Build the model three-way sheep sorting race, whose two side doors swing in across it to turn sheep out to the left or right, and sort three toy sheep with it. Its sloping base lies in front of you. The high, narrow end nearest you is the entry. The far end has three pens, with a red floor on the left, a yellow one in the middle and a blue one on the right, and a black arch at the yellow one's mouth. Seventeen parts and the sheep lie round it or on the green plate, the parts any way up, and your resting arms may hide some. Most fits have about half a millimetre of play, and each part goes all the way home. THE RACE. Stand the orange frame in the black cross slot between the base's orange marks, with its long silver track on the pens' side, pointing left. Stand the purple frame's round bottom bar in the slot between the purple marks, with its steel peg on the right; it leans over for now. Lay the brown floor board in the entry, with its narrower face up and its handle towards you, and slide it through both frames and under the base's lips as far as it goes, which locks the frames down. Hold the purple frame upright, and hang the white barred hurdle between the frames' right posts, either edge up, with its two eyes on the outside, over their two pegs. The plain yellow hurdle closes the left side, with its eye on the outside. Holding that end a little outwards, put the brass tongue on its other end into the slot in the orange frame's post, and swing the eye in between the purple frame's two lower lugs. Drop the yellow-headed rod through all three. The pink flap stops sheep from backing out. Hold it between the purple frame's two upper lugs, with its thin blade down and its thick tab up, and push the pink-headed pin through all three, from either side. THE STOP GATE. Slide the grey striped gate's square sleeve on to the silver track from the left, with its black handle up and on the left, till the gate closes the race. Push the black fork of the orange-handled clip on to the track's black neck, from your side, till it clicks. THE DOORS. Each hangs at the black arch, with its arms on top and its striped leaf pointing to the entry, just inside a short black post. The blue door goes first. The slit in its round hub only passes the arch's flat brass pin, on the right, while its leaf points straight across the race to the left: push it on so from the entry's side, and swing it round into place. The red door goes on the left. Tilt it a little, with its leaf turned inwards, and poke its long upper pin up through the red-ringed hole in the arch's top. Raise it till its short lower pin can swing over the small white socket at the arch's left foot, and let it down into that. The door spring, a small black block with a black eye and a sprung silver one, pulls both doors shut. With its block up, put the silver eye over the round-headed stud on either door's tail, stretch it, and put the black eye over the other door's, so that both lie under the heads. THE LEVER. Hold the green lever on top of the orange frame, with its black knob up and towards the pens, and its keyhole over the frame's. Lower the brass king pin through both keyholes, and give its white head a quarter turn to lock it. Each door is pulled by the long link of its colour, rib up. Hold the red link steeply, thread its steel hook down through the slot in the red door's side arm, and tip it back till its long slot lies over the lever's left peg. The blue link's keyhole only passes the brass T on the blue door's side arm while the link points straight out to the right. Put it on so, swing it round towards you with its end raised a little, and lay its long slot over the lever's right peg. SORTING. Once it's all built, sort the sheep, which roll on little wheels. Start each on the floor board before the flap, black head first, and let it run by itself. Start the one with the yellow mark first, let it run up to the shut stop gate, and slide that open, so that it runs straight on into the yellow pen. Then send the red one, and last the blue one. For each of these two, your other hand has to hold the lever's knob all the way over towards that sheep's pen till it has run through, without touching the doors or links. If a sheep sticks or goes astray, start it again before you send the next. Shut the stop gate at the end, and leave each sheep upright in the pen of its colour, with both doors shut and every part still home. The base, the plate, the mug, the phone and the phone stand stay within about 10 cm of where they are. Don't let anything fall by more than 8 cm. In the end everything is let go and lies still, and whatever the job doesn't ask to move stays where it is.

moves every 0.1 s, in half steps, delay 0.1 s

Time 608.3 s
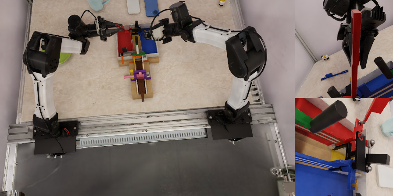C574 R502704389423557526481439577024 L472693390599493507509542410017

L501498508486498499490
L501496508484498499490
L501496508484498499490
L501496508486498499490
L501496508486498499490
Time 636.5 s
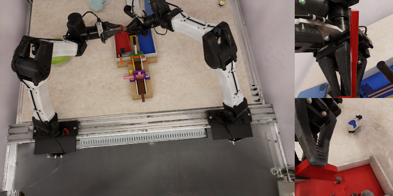C574 R476701393412547503511514599017 L472692388598505521517545412017

R496514499
R498512500
R500508502
R502504502
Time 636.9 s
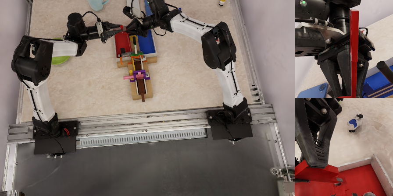C574 R475703393412548503511513599017 L472692388598505521517545412017

hold
hold
hold
hold
R500502500
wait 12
R500500500500500500483
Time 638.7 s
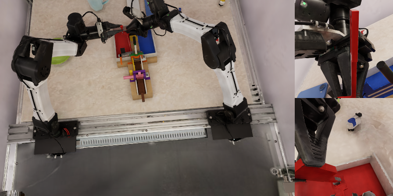C574 R475703393413548504511513598017 L472692388598505521517545412017

R500500500500500500483
R500500500500500500492
hold
hold
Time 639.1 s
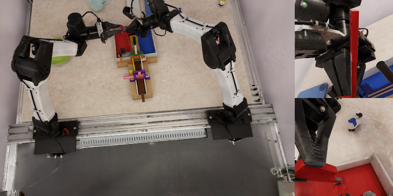C574 R475703393412548503511513598004 L472692388598505521516545412017

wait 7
L500500500498500502490
hold
L500498502495500503490
L502496502493500503490
L502496502491500504490
L502494502491500504490
L500492502491500504490
L500492502491500504490
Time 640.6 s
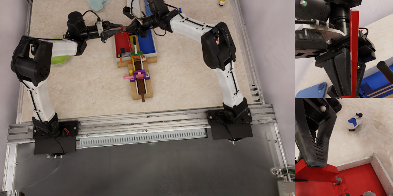C574 R475703393412548503511513598004 L473692388598506520516543411017

L502490500491500504490
L502488500489500502490
L502488500491500502490
L500486500491500502490
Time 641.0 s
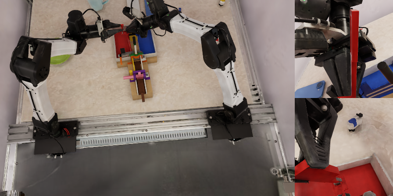C574 R475703393412548503511513598004 L473692388598508520515541410017

L502484500491500502490
L502484500491500502490
L502484502494500501490
L502486502
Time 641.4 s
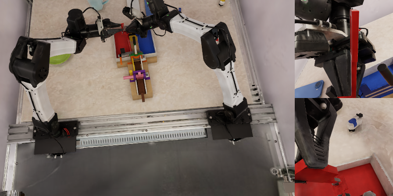C574 R475703393412548503511513599004 L473691388598509519514539409017

L501492508496496501490
L499496514496492501490
L499496518498490502490
L498496520498490502490
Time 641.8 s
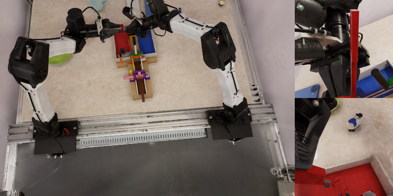C574 R475703393412548504511513599004 L473690386598509515511538408017

L498496520500490502490
L499496518500490502490
L498498512500492502490
L499500508
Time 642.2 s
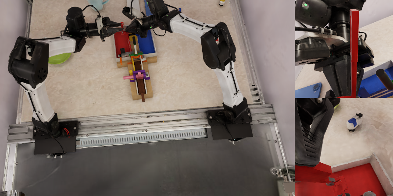C574 R475703393412548504511513599004 L473690388598510518513537408017

hold
hold
hold
hold
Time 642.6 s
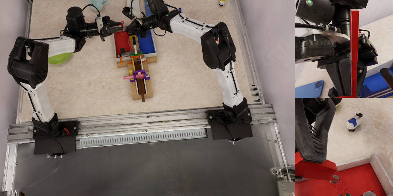C574 R475703393412548504511513599004 L473690389597510520515537408017

hold
L477490494514500501490
L451482489526498503490
L435492486542494506490
L427510487551490509490
L431530489557488512490
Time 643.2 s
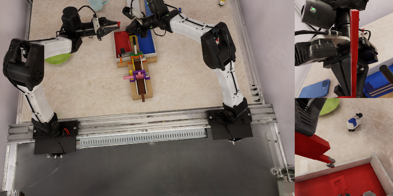C574 R475703393413548504511513598004 L468687388597510523517546413017

L441544489558488515490
L447544490560486517490
L448534496564484518490
L455526502566484518490
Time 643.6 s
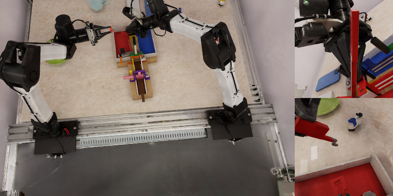C574 R475703393413548504511513598004 L459693386595510531517565426017

L460522505567482521490
L470522507565482520490
L476528508563480522490
L485530514561480523490
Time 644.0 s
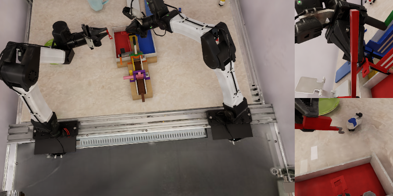C574 R475703393413548504511513598004 L455695387591508540515584448017

L493538517558480525490
L501546518554480526490
L503554515548480525490
L504552509537484521490
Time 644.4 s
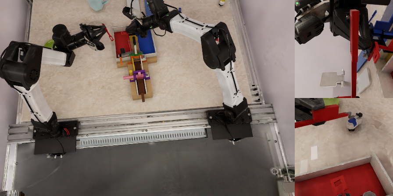C574 R475703393413548504511513598004 L454696390586504550509597478017

L504548503529488518490
L502544502524490515490
L502548498518492513490
L505552495514492513490
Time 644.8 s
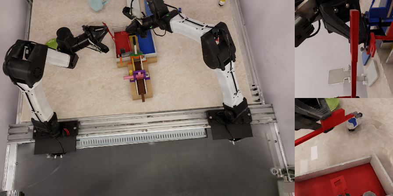C574 R475703393413548504511513598004 L455697392584502554504599491017

L503548492508494512490
L499544492504496509490
L498540491501498506490
L497538493
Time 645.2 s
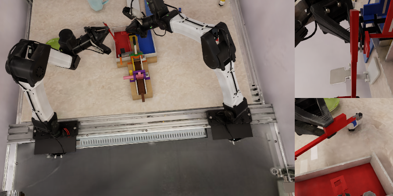C574 R475703393413548504511513598004 L456699392583502556500600496017

L498540491
L498540491
L498536491
L499522494
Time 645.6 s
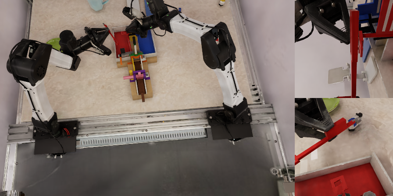C574 R475703393413548504511513598004 L455702391583503556499600495017

L500504498
L500494500
L500496500
hold
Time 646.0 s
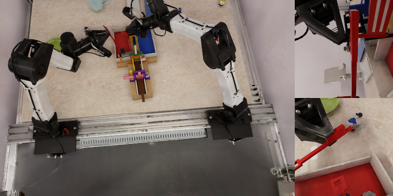C574 R475703393413548504511513598004 L455704391582504557498600496017

hold
hold
R500498500500500500514
R500498500500500500506
hold
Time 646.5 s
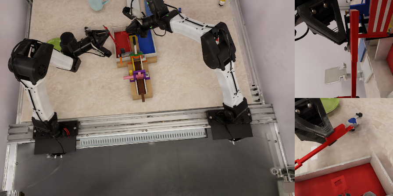C574 R475703393413548504511513598013 L455704391582504557498600496017

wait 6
R500496500
R500494500
R500494500
R500494500
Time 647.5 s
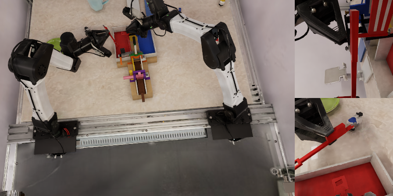C574 R475703393413549503511514598008 L455704391582504557498600495017

R498494502
R498494502
R500494502
R500494502
R500494502
R498494502
R498494502
R498496502
R500496502
R500496502
R500496502
R498496502
R498496502
R498496502
R500496502
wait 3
R500498500500500502492
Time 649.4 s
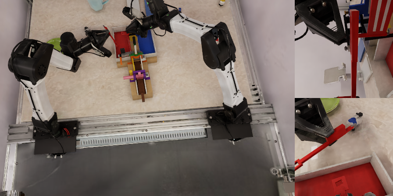C574 R475703393413549503511514598008 L455704391582504557498600495017

R500498500500500502492
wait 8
R498500498500500500497
hold
hold
hold
R502500500498500498497
R500502500
hold
R500502498499500496497
hold
R502502500497500493497
R502502500497500493497
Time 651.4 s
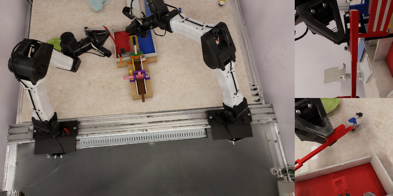C574 R475703393413549503511514598004 L455704391582504557498600495017

R502502500498498491497
R502504498497498493497
R502504498497498493497
R500504498497500495497
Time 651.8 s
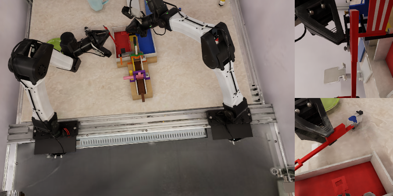C574 R475703393414551503511514598004 L455704391582504557498600495017

hold
R500502500499500496497
R500500500
hold
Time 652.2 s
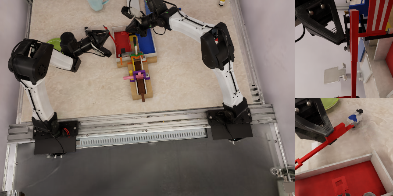C574 R475703393415553502511514598004 L455704391582504557498600495017

hold
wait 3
R500502498498500500497
R500502498496500499497
R500502500494500499497
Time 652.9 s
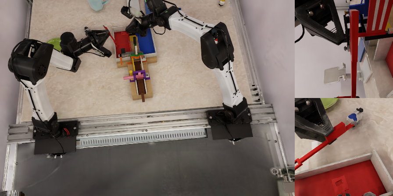C574 R475703393415553502511514598004 L455704391582504557498600495017

R500502500494500501497
R500502500494500501497
R500500498494500501497
R500500498493500503497
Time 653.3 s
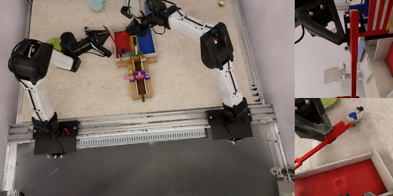C574 R475703393416554501512515598004 L455704391582504557498600495017

R500500500493500503497
R500500500493500503497
R500498500493500503497
hold
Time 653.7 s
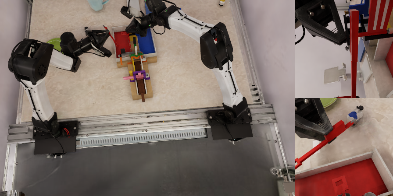C574 R475704393416554501512517598004 L455704391582504557498600495017

hold
hold
hold
hold
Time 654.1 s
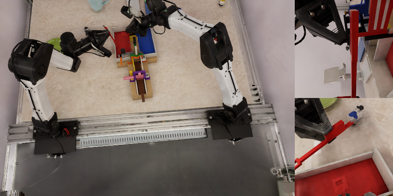C574 R475704393416554500512518598004 L455704391582504557498600495017

hold
hold
R500498500500500500514
R500498500500500500508
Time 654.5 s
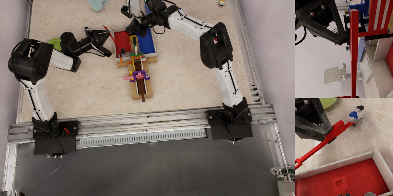C574 R475704393416554500512519597004 L455704391582504557498600495017

R500498500502500500506
R503510505507502495500
R505516507509502494500
R505516507509504494500
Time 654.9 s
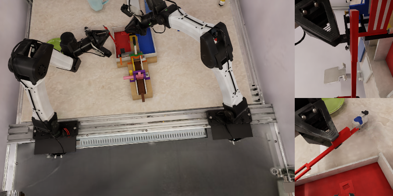C574 R474701392414551497510523597011 L455704391582504557498600495017

R505516507507504493500
R505516507507502493500
R504514503505502495500
R502510500
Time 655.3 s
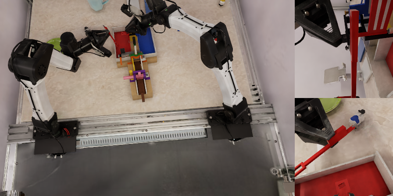C574 R474702393415552500511519597011 L455704391582504557498600495017

R503510496
R501504496
hold
R498496498
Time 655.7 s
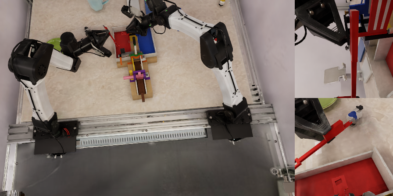C574 R475704393416554500512519597011 L455704391582504557498600495017

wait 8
R500496500
R500494500
R500494500
R500492500
R500492502
R500490502
R500488502
R498488502502500500500
R498488500
R498488500
R500488502
R500488502
R500488502
R500488502
R500488502
R500488502
R500488502
R499488504
R499490504
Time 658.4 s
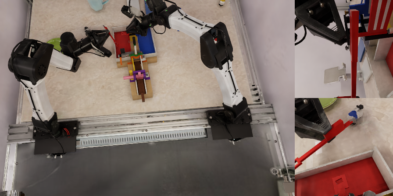C574 R475704393416554500512520597011 L455704391582504557498600495017

R497490504
R497494504
R499496504
R499496504
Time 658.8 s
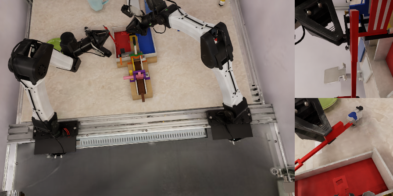C574 R475703393416554500513519597011 L455704391582504557498600495017

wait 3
R500496502
R500496502
R498496502
hold
hold
R500502500498500500489
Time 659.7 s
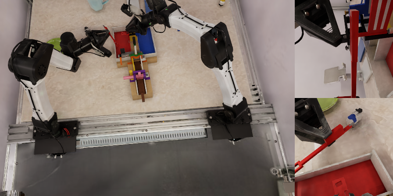C574 R475702394416554501512518597011 L455704391582504557498600495017

R500502500498500500489
hold
R500504498
R503508496
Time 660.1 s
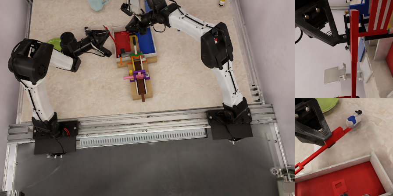C574 R475701394415553501512518598000 L455704391582504557498600495017

R503508496
R501508496
R501510496
R501512496
R503512496
R503514496
R501516496
R501518496
R501518496
R503520496
R501522496
R503522494
R503524494
R503524494
R503522496
R501520496
R501518496
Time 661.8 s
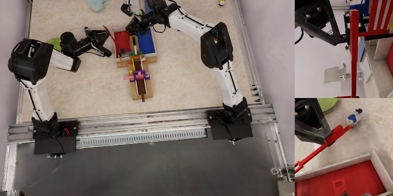C574 R475702394416554501512518598000 L455704391582504557498600495017

R501518496
R500516498
R500510500
R500506500
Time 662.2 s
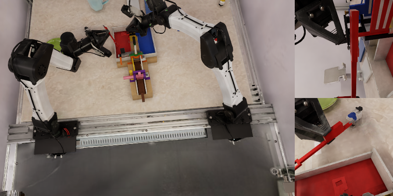C574 R475703393416554501512519597000 L455704391582504557498600495017

R500506500
R500506498
R500504498
R500504498
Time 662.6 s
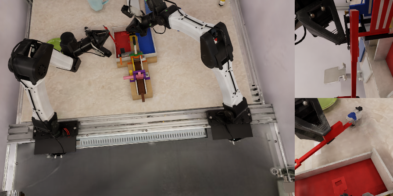C574 R475703393416553501512518598000 L455704391582504557498600495017

R500504498
R500504498
R500504498
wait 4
R502504500
L510484500485502493490
L520468502470506486490
L528442503455508479490
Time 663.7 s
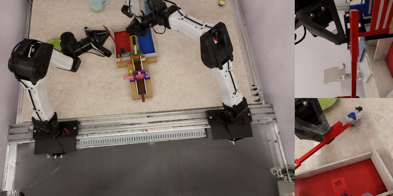C574 R475703393415553501512518598000 L455704391582506556500600491017

L533414500449512476490
L532402492444514471490
L530408483440518471490
L529430475434518472490
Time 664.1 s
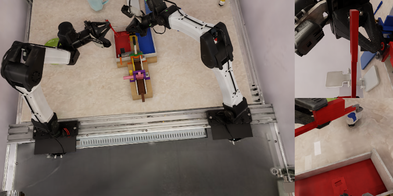C574 R475703393415553501512518598000 L459690393584504553510597476017

L530448471432520473490
L528462469432520473490
L529468467432520473490
L526482468436518474490
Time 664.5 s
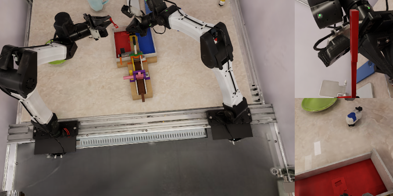C574 R475703393415553501512518598000 L462681391588506547520585451017

L526492468437518476490
L526504468441518477490
L528512471441518479490
L529520475445516480490
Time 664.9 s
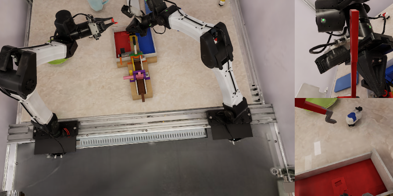C574 R475703393415553501512518598000 L465680388591507540526566429017

L530532479444516482490
L531542487454514487490
L527544495463512491490
L523534496477510494490
